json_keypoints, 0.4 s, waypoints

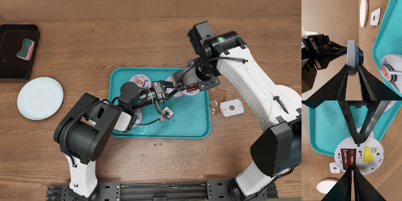R 354 -127 152, 9 0 -100, 95 31 8, 6. L 346 -61 132, 32 -95 -3, 9 6 -99, 23. Camera 63 35 809, 33 0 -94, -3 -100 -1
{"right": {"points": [343.1, -127.1, 271.4, 341.4, -130.7, 150.8, 366.0, -122.8, 153.0]}, "left": {"points": [308.0, 53.2, 135.4, 348.2, -59.2, 110.8, 344.2, -61.8, 153.2]}}

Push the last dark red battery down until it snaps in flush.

{"right": {"points": [338.4, -127.3, 275.8, 338.2, -130.2, 155.1, 362.0, -122.6, 157.5]}, "left": {"points": [307.9, 53.1, 139.1, 346.5, -60.4, 128.2, 344.1, -61.4, 148.0]}}
